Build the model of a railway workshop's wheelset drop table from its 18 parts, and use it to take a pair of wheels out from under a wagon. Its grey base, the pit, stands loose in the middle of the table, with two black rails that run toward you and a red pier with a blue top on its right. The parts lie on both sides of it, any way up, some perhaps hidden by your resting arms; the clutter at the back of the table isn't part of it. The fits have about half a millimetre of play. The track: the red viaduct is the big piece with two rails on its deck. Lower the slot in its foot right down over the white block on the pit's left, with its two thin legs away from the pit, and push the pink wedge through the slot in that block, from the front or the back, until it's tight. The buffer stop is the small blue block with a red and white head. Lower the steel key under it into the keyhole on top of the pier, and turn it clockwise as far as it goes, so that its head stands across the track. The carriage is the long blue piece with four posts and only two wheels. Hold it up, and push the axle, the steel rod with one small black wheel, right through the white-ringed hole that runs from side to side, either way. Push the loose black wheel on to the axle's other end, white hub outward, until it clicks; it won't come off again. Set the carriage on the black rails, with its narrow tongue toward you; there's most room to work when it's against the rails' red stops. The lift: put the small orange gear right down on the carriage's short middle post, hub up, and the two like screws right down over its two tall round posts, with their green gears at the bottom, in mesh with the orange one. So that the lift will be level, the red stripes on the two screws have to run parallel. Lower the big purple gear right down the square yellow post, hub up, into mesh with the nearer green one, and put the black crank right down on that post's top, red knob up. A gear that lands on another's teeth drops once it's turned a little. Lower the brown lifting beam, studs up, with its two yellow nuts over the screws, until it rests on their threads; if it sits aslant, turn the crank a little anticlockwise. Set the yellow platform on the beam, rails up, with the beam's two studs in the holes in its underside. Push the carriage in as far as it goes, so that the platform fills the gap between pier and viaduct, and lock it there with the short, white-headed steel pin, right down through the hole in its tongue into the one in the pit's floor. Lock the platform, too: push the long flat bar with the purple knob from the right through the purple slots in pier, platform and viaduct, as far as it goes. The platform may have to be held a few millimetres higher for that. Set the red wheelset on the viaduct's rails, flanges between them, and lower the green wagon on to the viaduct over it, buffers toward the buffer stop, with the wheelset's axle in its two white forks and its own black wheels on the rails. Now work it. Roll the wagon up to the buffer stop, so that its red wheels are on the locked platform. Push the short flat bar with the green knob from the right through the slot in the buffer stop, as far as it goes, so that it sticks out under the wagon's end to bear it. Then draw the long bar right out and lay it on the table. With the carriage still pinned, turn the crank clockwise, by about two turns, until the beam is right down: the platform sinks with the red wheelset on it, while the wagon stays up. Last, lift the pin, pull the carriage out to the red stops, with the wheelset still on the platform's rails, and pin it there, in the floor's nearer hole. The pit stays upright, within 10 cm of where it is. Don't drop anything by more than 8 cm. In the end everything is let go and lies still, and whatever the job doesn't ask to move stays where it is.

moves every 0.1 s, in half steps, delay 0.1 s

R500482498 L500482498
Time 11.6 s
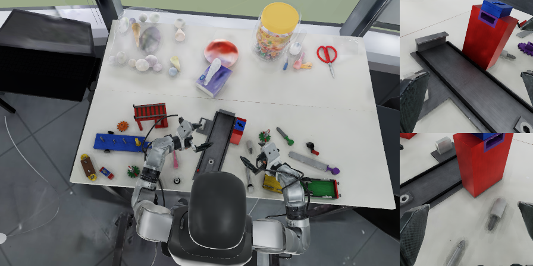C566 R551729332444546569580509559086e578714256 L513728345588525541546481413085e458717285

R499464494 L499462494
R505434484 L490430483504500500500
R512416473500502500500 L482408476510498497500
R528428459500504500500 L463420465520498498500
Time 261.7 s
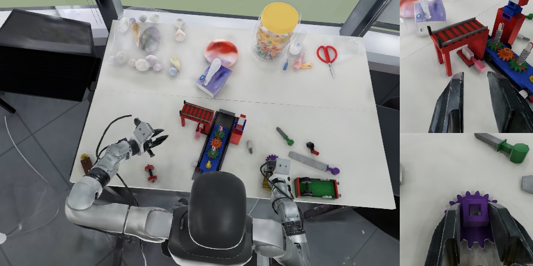C566 R577744327511550586599500488024e576713243 L478709338572538558563499422021e431668274

R500500500500500500489
R498484500500500500489
R500468498498500500489
R500448500
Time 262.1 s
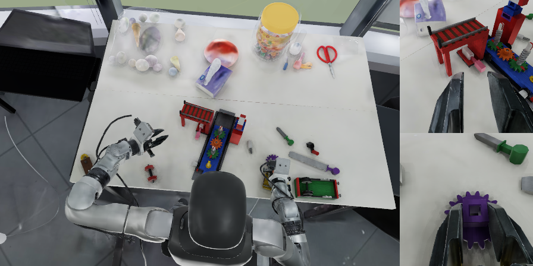C566 R576743327511550586599499488022e576713243 L478709338572538558563499422021e431668274

R500440500
R498460500
R498480500
R502494500
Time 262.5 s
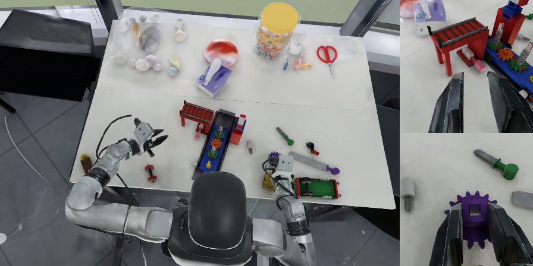C566 R576736327511551585599499488022e579711244 L478709338572538558563499422021e431668274

R502496502
R502496502
R502496502
hold
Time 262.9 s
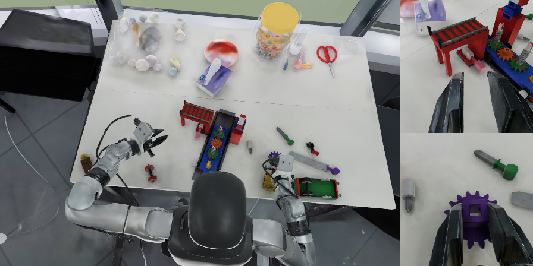C566 R576735327511551585599499488022e579711244 L478709338572538558563499422021e431668274

hold
hold
hold
R486496497498492500490
R471492495494484501490
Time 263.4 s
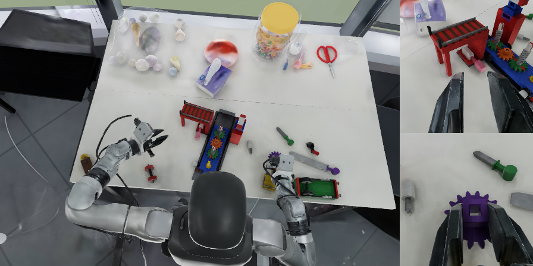C566 R576735327511551585599499488022e579710244 L478709338572538558563499422021e431668274

R445486489490472501490
R426482485488464503490
R416480484488460505490
R414482484488460505490
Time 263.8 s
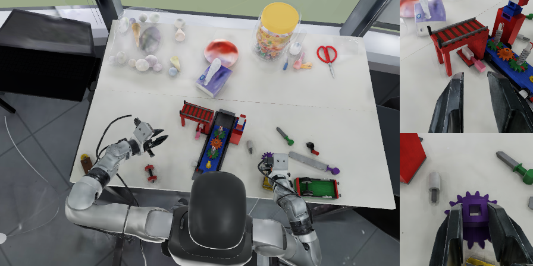C566 R568732326497555583600499504022e582708246 L478709338572538558563499422021e431668274

R437488488490472505490
R434492486492472505490
R428492485492470505490
R432490486492472505490
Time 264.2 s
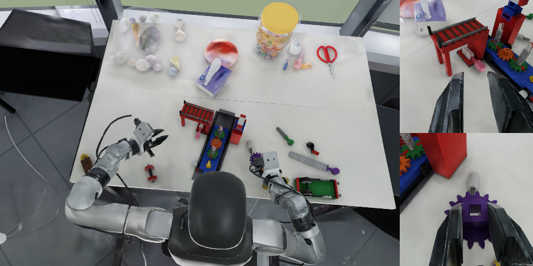C566 R555728324480558579597502524022e584706250 L478709338572538558563499422021e431668274

R430492486494474505490
R424492485494474505490
R418490485496472504490
R416492486498472504490
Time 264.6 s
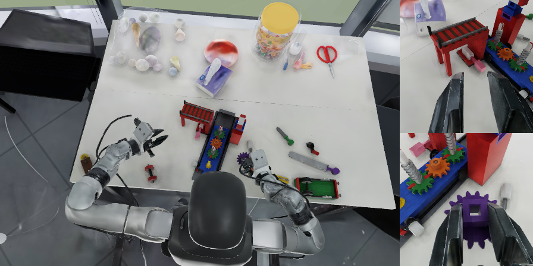C566 R543725323466558574592503540022e585706257 L478709338572538558563499422021e431668274

R414494486498474504490
R415492488500474504490
R419494489502478504490
R429496490502482502490
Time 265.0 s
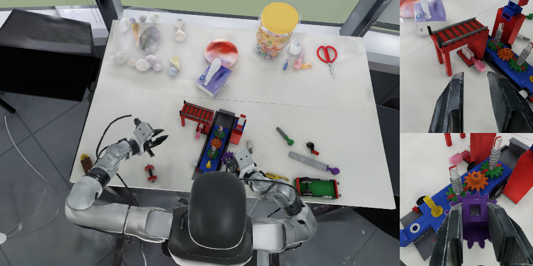C566 R528721322453555569584504554022e581709267 L478709338572538558563499422021e431668274

R439498494504486500490
R451500494502488500490
R461502496502490500490
R478502500
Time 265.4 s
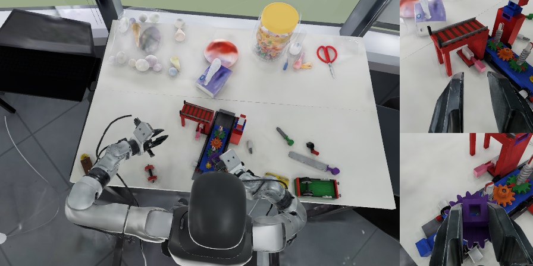C566 R518720321446552566579503561022e577711274 L478709338572538558563499422021e431668274

R482508502
R484514501502498498490
R482514504
R486514503
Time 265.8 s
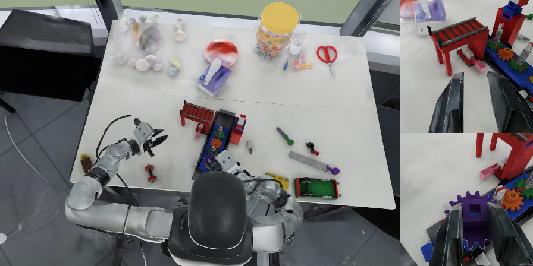C566 R515720321445551566578501563022e574713275 L478709338572538558563499422021e431668274

R484516501502498500490
R484514501
R486512501
R490506501
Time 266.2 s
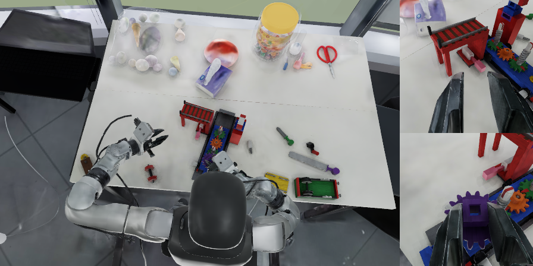C566 R513723322445551567577500564022e573714275 L478709338572538558563499422021e431668274

R494504501
R496502500
R496502500
R496502500
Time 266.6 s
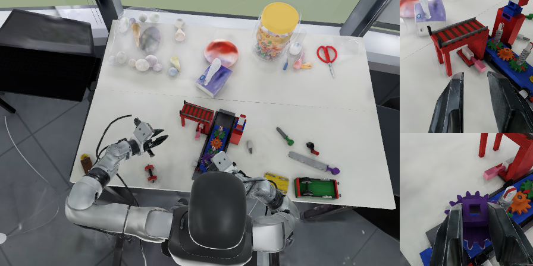C566 R512723322445551567577500564022e572714275 L478709338572538558563499422021e431668274

hold
hold
hold
hold
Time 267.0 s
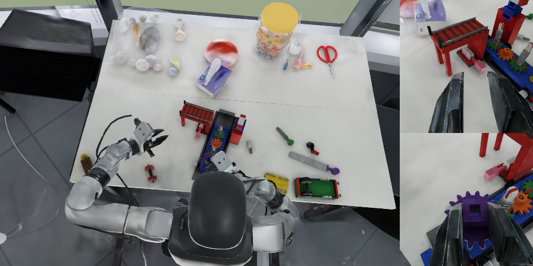C566 R512723322445551566577500564022e572714275 L478709338572538558563499422021e431668274

R498500500500492500490
R498500498500488500490
R500500500502482500490
R500498502502478502490
R502496504504474500490
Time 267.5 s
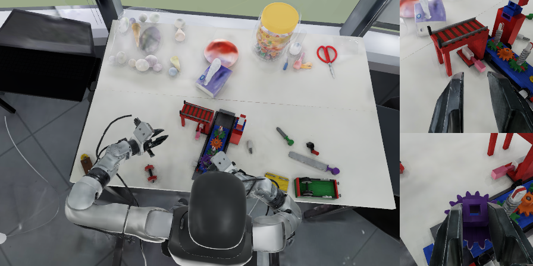C566 R511724321439551561571501570022e574713275 L478709338572538558563499422021e431668274

R500496504504474500490
R500496504504474500490
R498498502502474502490
R500498504502472500490
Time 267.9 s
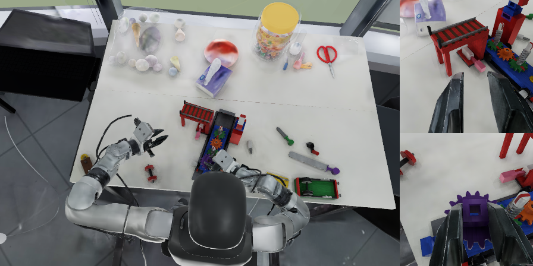C566 R511724321430551550559501581022e579709275 L478709338572538558563499422021e431668274

R500498504502472500490
R500498504502474500490
R500498502502474502490
R502496502504474500490
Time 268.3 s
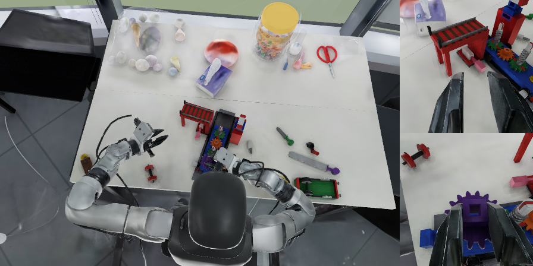C566 R511725321422551537544501590022e581705276 L478709338572538558563499422021e431668274

R502496504504474500490
R502496504504474500490
R502498504502474500490
R505498506502484500490
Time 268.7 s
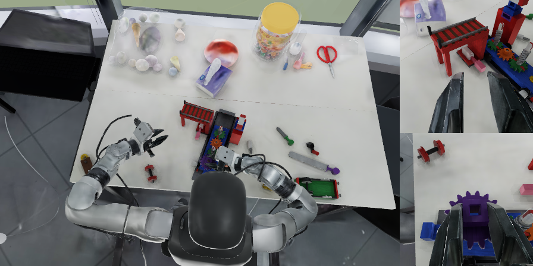C566 R510725320417550524528501596022e582703278 L478709338572538558563499422021e431668274

R505496508502494500490
R505496506
R503494506
R503492508
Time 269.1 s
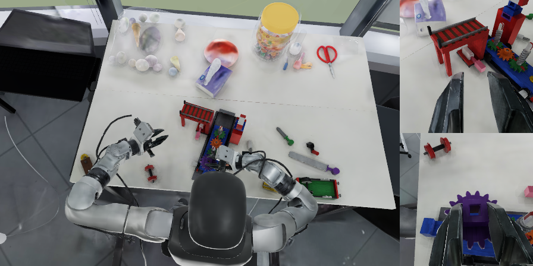C566 R511725320416550519523501597022e582702279 L478709338572538558563499422021e431668274

R503494508
R503494506
R502496504
R502496502
hold
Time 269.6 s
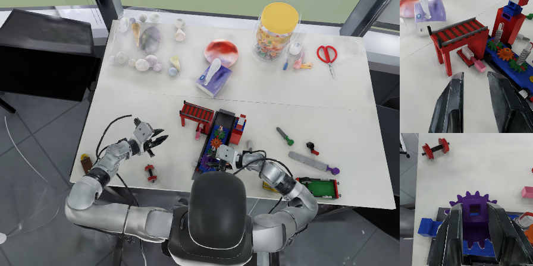C566 R511725321416550520523501597022e582702279 L478709338572538558563499422021e431668274

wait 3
R500504500
R500510500
R502512500
R502516498
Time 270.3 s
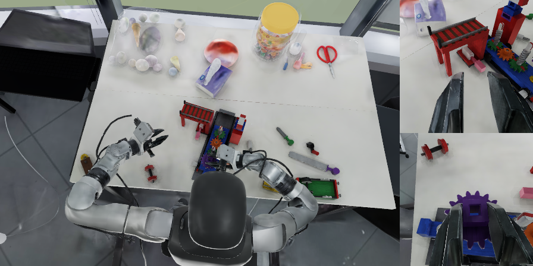C566 R511725321416550520523500597022e582702279 L478709338572538558563499422021e431668274

R500518496
R500520498
R498516498
R500514498
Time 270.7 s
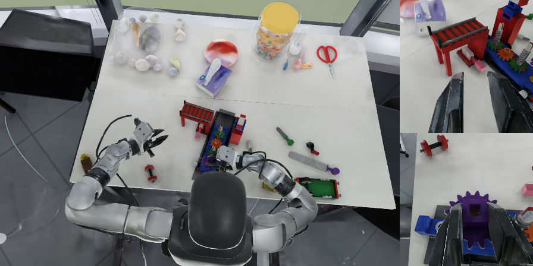C566 R511727321416550520523500597022e582703278 L478709338572538558563499422021e431668274

R500516498
R502516498
R502512498
R500508498
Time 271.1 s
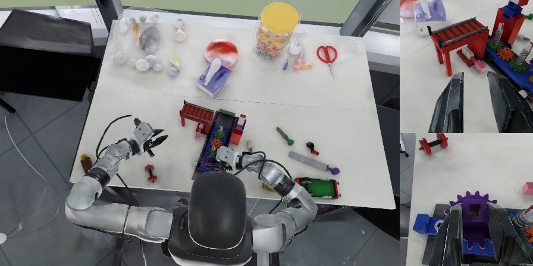C566 R511728321416550520523500597022e581703278 L478709338572538558563499422021e431668274

R500508498
R500506496
R500504498
hold
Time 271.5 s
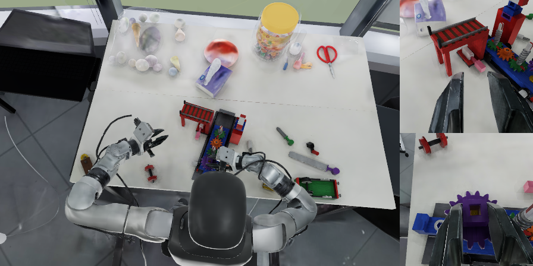C566 R511729321416550520523500597022e581703278 L478709338572538558563499422021e431668274

hold
hold
hold
hold
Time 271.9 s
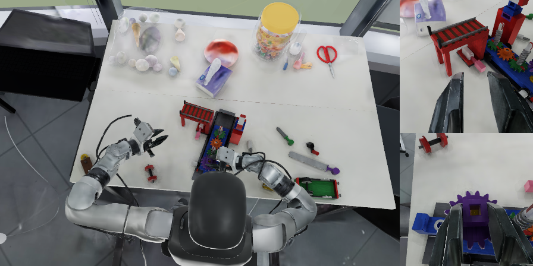C566 R511729321416550520523500597022e581703278 L478709338572538558563499422021e431668274

hold
R500506498
R500512498
R500512500
R500512500502498500490
R500514500
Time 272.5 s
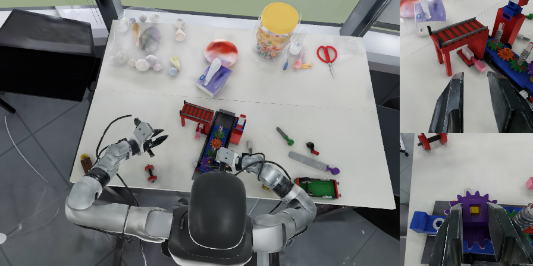C566 R511731321416550520523500597022e581704277 L478709338572538558563499422021e431668274

R500512500
R500512500500496500490
R500514500
R500512500
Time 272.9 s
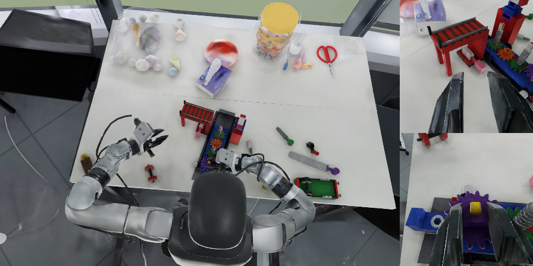C566 R511733321416550519522500598022e581705277 L478709338572538558563499422021e431668274

R500512500502498502490
R500514500
R500512500502496500490
R500510500
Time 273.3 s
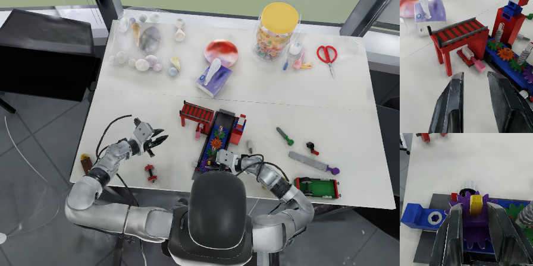C566 R511736321415549518521500598022e580706277 L478709338572538558563499422021e431668274

R500512500
R500510500
R500508500
R498504500
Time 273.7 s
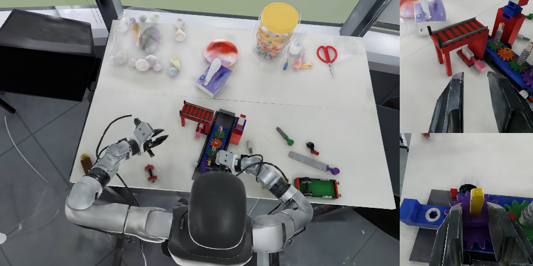C566 R512738321415550518520499598022e579707277 L478709338572538558563499422021e431668274

hold
hold
hold
hold
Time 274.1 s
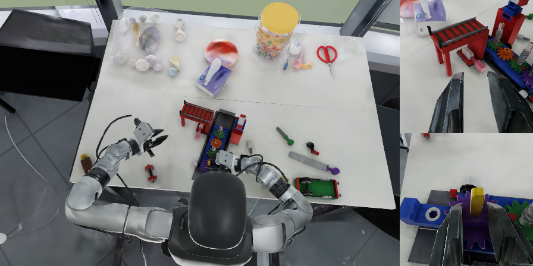C566 R511738321415549517520499598022e579707277 L478709338572538558563499422021e431668274

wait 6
R502502500498500500514
R502502500498500500513
R506496499500500500509
R512492499
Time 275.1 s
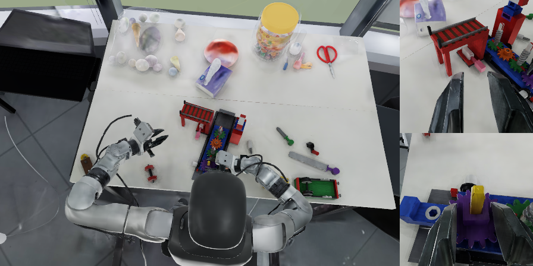C566 R511738321415550517519500598033e579707277 L478709338572538558563499422021e431668274

R520488498
R522484496
R520482496
R514480497
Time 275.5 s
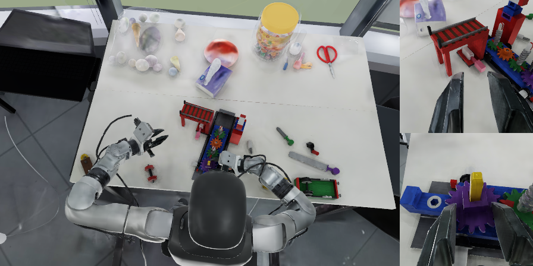C566 R515738320416552517520500598034e581705275 L478709338572538558563499422021e431668274

R510478499503500506500
R510478499503500506500
R510478499
R508480499
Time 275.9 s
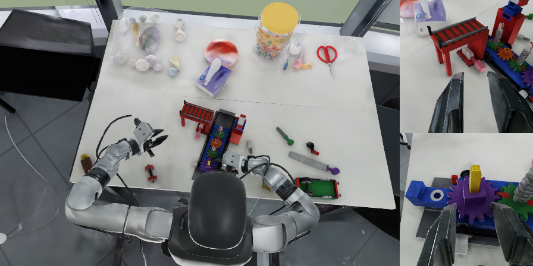C566 R518737319416552517520500598034e583704274 L478709338572538558563499422021e431668274

R502484500
R498486502
R498488502
R498488502
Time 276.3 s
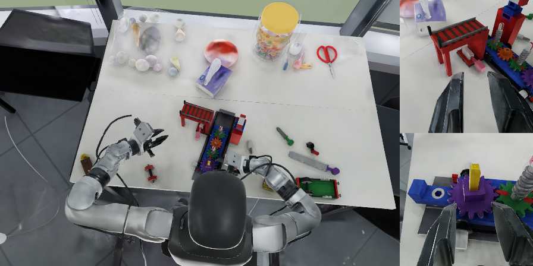C566 R519736319416552517520500598034e583703273 L478709338572538558563499422021e431668274

R498488502
R498490502
R498494500
hold
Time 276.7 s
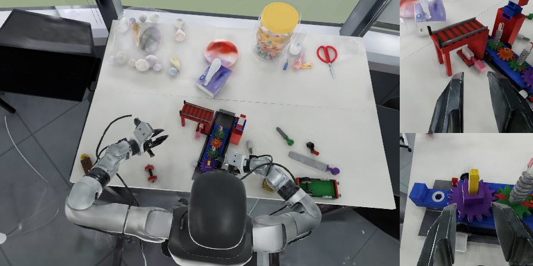C566 R518735319415550517520500598034e584703273 L478709338572538558563499422021e431668274

hold
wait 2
R521488506500508502500
R539476512500516502500
R566456524500530504500
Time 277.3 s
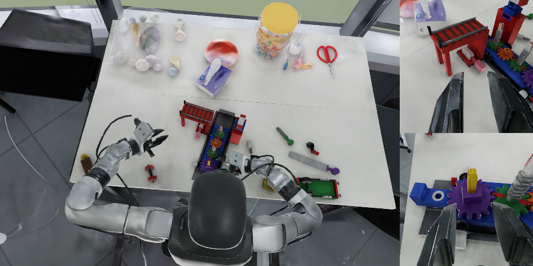C566 R521734320415550519522500597034e585702272 L478709338572538558563499422021e431668274

R581440533503538508500
R594434536505542510500
R594428538507542511500
R594422542509544511500
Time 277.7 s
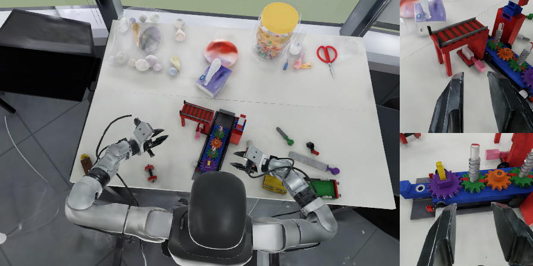C566 R536726324421548538544501590034e590694264 L478709338572538558563499422021e431668274

R596422543509544511500
R603422545511544511500
R607424544511546511500
R571444534511530507500
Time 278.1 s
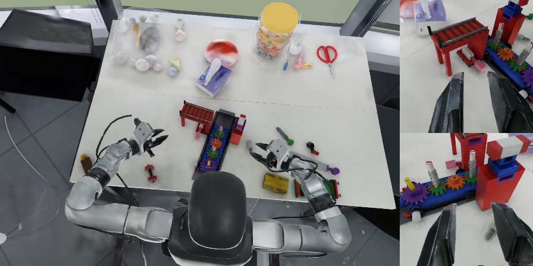C566 R553714329431542559565501576034e593686257 L478709338572538558563499422021e431668274

R536466521508516503500
R513486511504506502500
R511496505
R510500503
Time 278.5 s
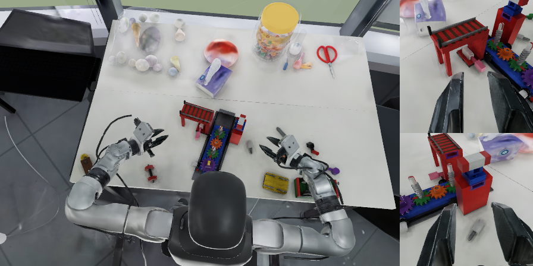C566 R558709332435538566571501570034e593683256 L478709338572538558563499422021e431668274

R510498503
R508500503
R504500502
hold
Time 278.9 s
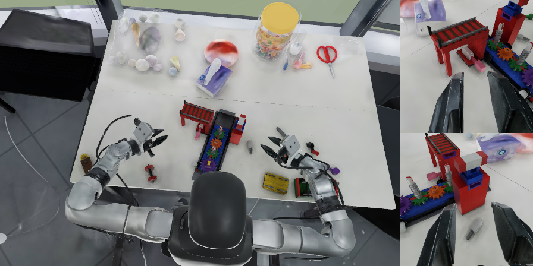C566 R559709333436538567572500569034e593683255 L478709338572538558563499422021e431668274

hold
hold
L500500500500500500529
L500500500500500500530
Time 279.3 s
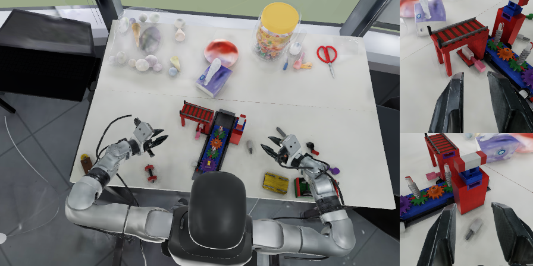C566 R560709333436538567573500569034e593683255 L478709338572538558563499422027e431668274

L500500500500500500517
hold
hold
hold
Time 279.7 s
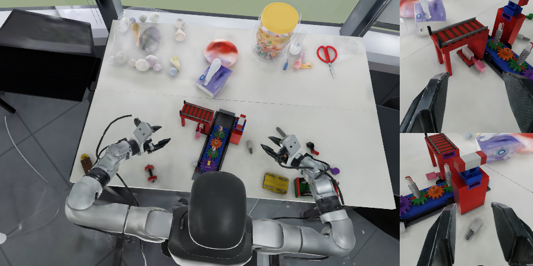C566 R560709333436538567573500569034e593683255 L478709338572538558563499422050e431668274

L502500500e500502500
L508502499502502500500e498510500
L518500498504506498500e494522499
L526500498508508495500e492536499
L530496499512510497500e491546495
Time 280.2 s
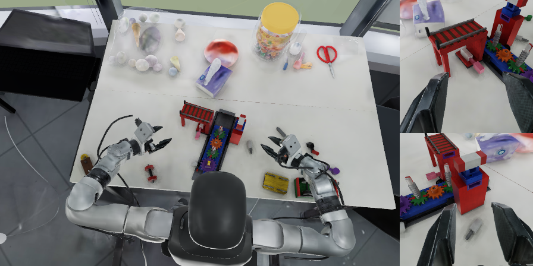C566 R560709333436538567573500569034e593683255 L479709338574536557562499421050e431671274

L526492502514508497500e493556493
L519488508518504498500e495564488
L505482516522496500500e501572484
L488478523524486502500e506576479
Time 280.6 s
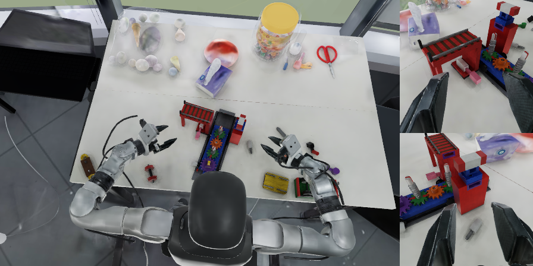C566 R560709333436538567573500569034e593683255 L483708338577528558560502420050e430682272

L463478532524474502500e512580475
L435480536524464504500e519580470
L405488537518452504500e527580465
L376498529512440505500e535576463
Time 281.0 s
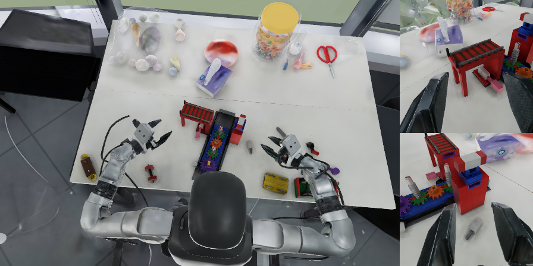C566 R560709333436538567573500569034e593683255 L476706344566519573573510432050e433697267

L353514514504430504500e542572458
L331532493496422502500e548566455
L318548469490416501500e554558455
L318564440482416498500e556550457
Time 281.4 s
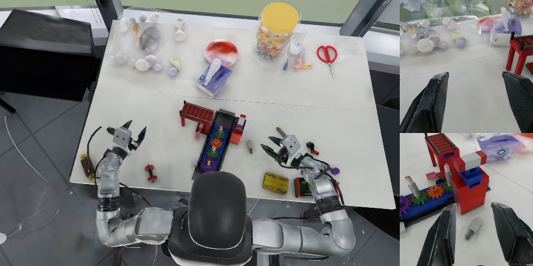C566 R560709333436538567573500569034e593683255 L450711347529518594595508469050e441710260

L329576411476418496500e558542458
L347584392471422493500e557534463
L372586377469428493500e553526465
L400578377471438493500e547520470
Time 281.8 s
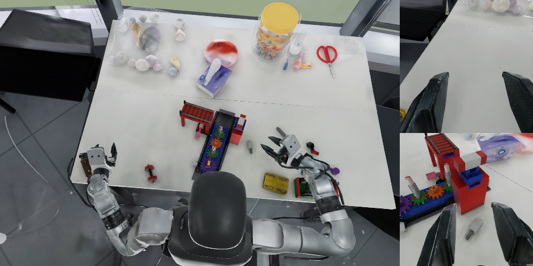C566 R560709333436538567573500569034e593683255 L421726333483532593598501518050e451718253

L429566386473448492500e542514476
L453550408480462496500e530508481
L474528440486476499500e519504486
L489510473492490503500e507500493
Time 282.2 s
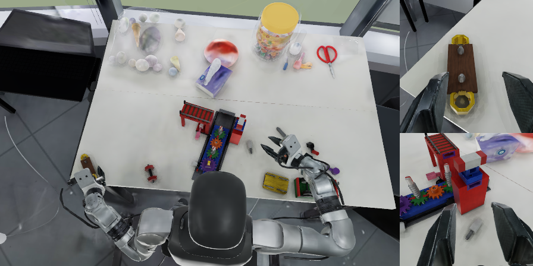C566 R560709333436538567573500569034e593683255 L408738315459547578588499547050e458720249

L499500492
L504500498
L506498499
L506498501
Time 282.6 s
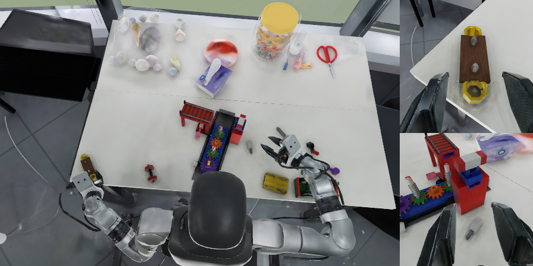C566 R560709333436538567573500569034e593683255 L407738312456548576586500551050e459721249

L506498501
L506502501
hold
hold
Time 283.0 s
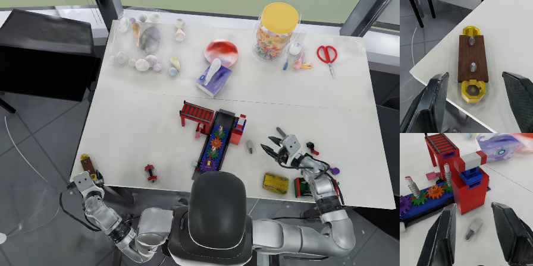C566 R560709333436538567573500569034e593683255 L407738313456548576587501550050e459721248

hold
L496504504
L495506509
L491508513
L492506517
